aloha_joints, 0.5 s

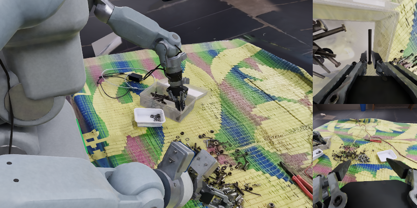R joints -121 49 42 115 33 -2 -7, 295 -318 234, 77 24 -59, 29 -96 -2, 101. L joints 29 -57 31 -56 -128 31 -40, 483 207 25, 10 -26 -96, 55 -79 27, 14. Camera -22 -692 809, 32 74 -59, 92 -40 0
[0.506, -0.987, 0.538, -0.982, -2.235, 0.547, -0.706, 0.14, -2.119, 0.852, 0.736, 2.007, 0.568, -0.041, -0.131, 1.00]

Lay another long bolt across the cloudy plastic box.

[0.593, -0.820, 0.554, -1.331, -2.160, 0.322, -0.860, 0.14, -2.119, 0.852, 0.736, 2.007, 0.568, -0.041, -0.131, 1.00]
